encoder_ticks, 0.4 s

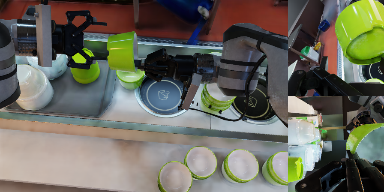R joints 4 6 11 -130 100 97 -45, 476 33 384, -4 100 5, 6 -5 100, 4. L joints -16 -19 10 -138 -82 121 -21, 504 115 442, 30 -90 -32, -73 0 -69, 88. Camera 57 -27 961, 48 4 -88, 8 -100 0
2095,2120,2169,569,3190,3153,1531,4,1870,1836,2156,480,1115,3430,1808,88

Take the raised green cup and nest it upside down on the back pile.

2088,2111,2167,570,3224,3111,1507,0,1869,1821,2153,458,1084,3453,1836,89
